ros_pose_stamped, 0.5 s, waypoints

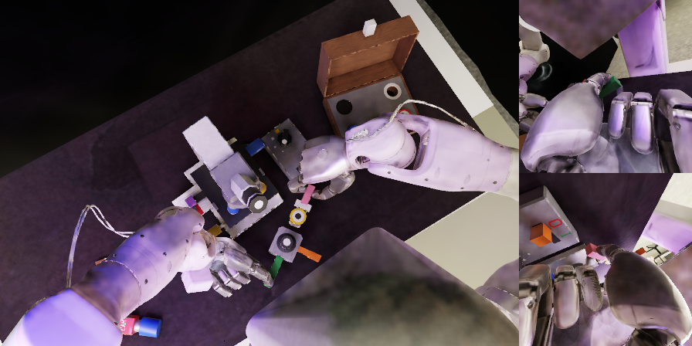R 306 -124 80, -19 23 -96, -84 -55 3, 13, tips -52 -84 193, -47 -101 192, -28 -76 100, -9 -79 93, 10 -87 83. L 195 49 85, -94 -33 -5, 1 15 -99, 20, tips -47 82 195, -47 111 195, -23 75 103, -3 77 97, 16 85 87. Camera 247 38 952, 17 -11 -98, -54 -84 0
right_pose: {position: {x: 0.3055, y: -0.1243, z: 0.0798}, orientation: {x: -0.869, y: 0.473, z: 0.137, w: 0.057}}
right_gripper: {position: 0.0135}
right_thumb: {thumb_x: -0.0523, thumb_y: -0.0840, thumb_z: 0.1932}
right_index: {index_x: -0.0468, index_y: -0.1012, index_z: 0.1924}
right_middle: {middle_x: -0.0276, middle_y: -0.0765, middle_z: 0.0997}
right_ring: {ring_x: -0.0088, ring_y: -0.0791, ring_z: 0.0932}
right_little: {little_x: 0.0095, little_y: -0.0868, little_z: 0.0827}
left_pose: {position: {x: 0.1950, y: 0.0491, z: 0.0847}, orientation: {x: -0.379, y: -0.620, z: 0.532, w: 0.436}}
left_gripper: {position: 0.0199}
left_thumb: {thumb_x: -0.0468, thumb_y: 0.0818, thumb_z: 0.1947}
left_index: {index_x: -0.0470, index_y: 0.1107, index_z: 0.1953}
left_middle: {middle_x: -0.0226, middle_y: 0.0753, middle_z: 0.1028}
left_ring: {ring_x: -0.0029, ring_y: 0.0772, ring_z: 0.0969}
left_little: {little_x: 0.0157, little_y: 0.0846, little_z: 0.0871}

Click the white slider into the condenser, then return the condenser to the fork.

right_pose: {position: {x: 0.3006, y: -0.1154, z: 0.0796}, orientation: {x: -0.871, y: 0.468, z: 0.138, w: 0.065}}
right_gripper: {position: 0.0001}
left_pose: {position: {x: 0.1950, y: 0.0491, z: 0.0847}, orientation: {x: -0.378, y: -0.620, z: 0.532, w: 0.435}}
left_gripper: {position: 0.0049}
left_thumb: {thumb_x: -0.0470, thumb_y: 0.0813, thumb_z: 0.1949}
